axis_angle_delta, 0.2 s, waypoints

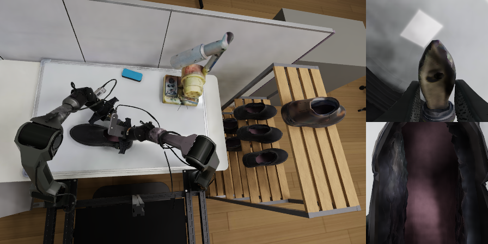R 219 71 94, 11 51 -85, 98 -19 2, 75. L 328 99 74, -10 -40 -91, 65 -72 24, 25. Camera 2 7 1057, 27 -25 -93, -9 -97 24

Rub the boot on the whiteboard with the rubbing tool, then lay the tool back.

right position: 0.2 -0.1 -0.2; rotation: -0.31 0.26 -0.92 0.6; gripper: 3.5
left position: -0.8 -2.3 -0.2; rotation: 0.04 0.14 -0.99 3.0; gripper: 0.0
